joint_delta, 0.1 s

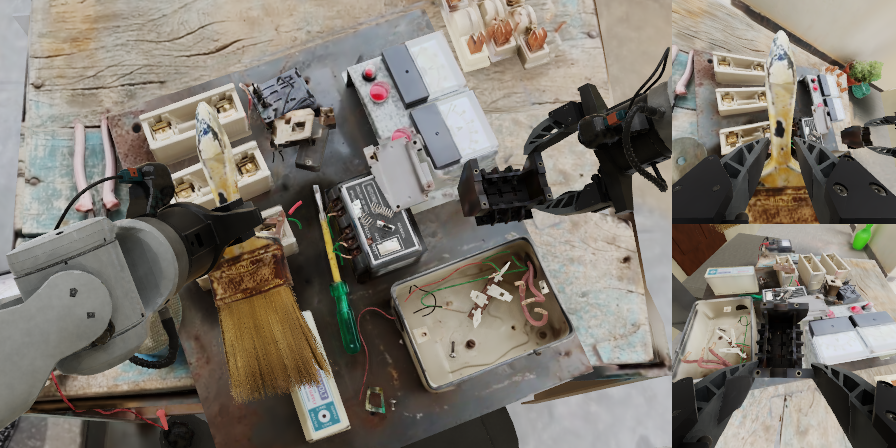R joints -140 2 117 -88 45 -10 66, 348 -353 120, 13 65 -75, 98 -18 1, 64. L joints -2 -40 7 -121 -152 14 50, 403 1 197, 35 -47 -81, -17 -88 44, 28. Camera 149 -19 946, 27 -10 -96, -35 -94 0

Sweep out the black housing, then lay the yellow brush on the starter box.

R500500500500500500500459 L512503486501510502494472
